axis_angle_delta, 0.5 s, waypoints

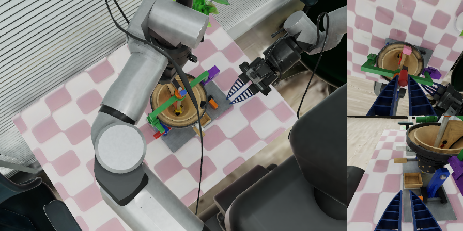R 295 -125 118, -2 87 -49, 100 4 3, 14. L 419 18 295, 2 0 -100, 34 -94 1, 17. Camera 153 208 1120, 20 -15 -97, -59 -81 0

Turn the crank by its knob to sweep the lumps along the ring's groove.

right rotation: -0.08 0.95 -0.31 0.4; gripper: 1.4
left position: -0.1 -0.9 0.0; rotation: 0.37 0.85 0.38 0.4; gripper: 0.0
